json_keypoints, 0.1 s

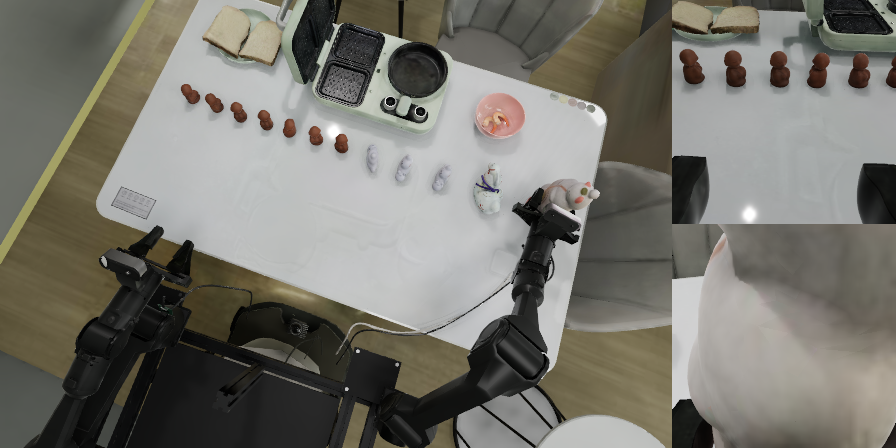R 582 -490 96, 95 -18 -26, -18 -98 0, 61. L 181 286 201, 95 -3 -31, -3 -100 0, 56. Camera 177 -74 944, 20 7 -98, 34 -94 0
{"right": {"points": [467.8, -469.2, 127.8, 589.1, -450.5, 96.2, 574.2, -530.4, 96.3]}, "left": {"points": [66.9, 289.7, 238.5, 179.8, 248.7, 201.2, 181.9, 324.2, 201.0]}}

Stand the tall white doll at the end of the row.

{"right": {"points": [464.9, -471.0, 117.4, 583.1, -471.5, 86.0, 573.7, -517.0, 85.7]}, "left": {"points": [66.8, 289.6, 238.4, 179.7, 248.5, 201.0, 181.8, 324.4, 200.9]}}
